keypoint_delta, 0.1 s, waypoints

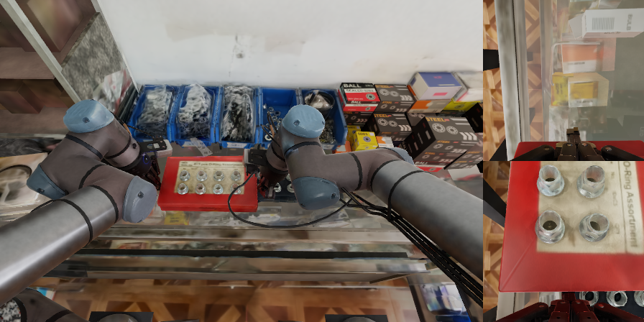R 65 655 318, -20 98 0, 2 0 100, 0. L -238 653 322, 20 98 -1, 1 1 100, 0. Camera 759, 1 84 54, 100 -1 0

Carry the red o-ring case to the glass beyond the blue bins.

R523499497498500498497499507 L527499499502500504502500504
